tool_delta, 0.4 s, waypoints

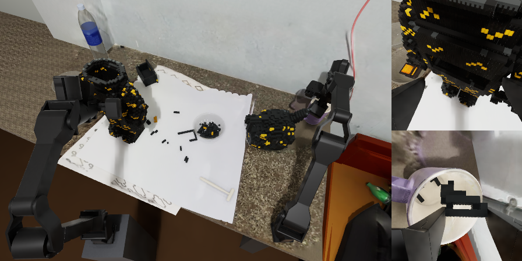R 577 744 656, 35 86 37, 58 -51 64, 39. L -321 571 485, -2 64 77, 100 1 1, 86. Camera 861, 1 83 56, 100 -1 0

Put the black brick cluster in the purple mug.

R499497508502500500492 L500500500500500500500
